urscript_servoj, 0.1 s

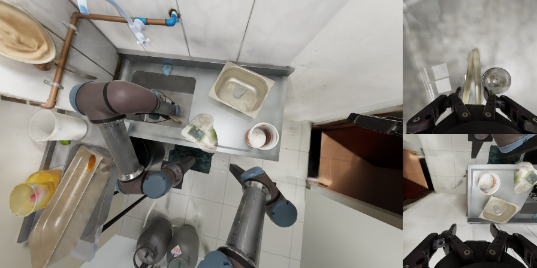R joints 46 -126 110 -95 -70 -40, 378 -341 438, 49 0 -87, -1 100 0, 88. L joints 100 -32 111 -157 -94 114, 457 486 -257, -18 -11 -98, 96 -23 -15, 64. Camera 229 70 773, 9 9 -99, 17 -98 -7
servoj([0.8011, -2.2072, 1.9135, -1.6517, -1.2197, -0.7035]) # right
rq_move(0) # right
servoj([1.7451, -0.5626, 1.9336, -2.7488, -1.6460, 1.9888]) # left
rq_move(70) # left

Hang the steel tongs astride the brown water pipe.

servoj([1.7445, -0.5578, 1.9321, -2.7519, -1.6448, 1.9877]) # left
rq_move(71) # left
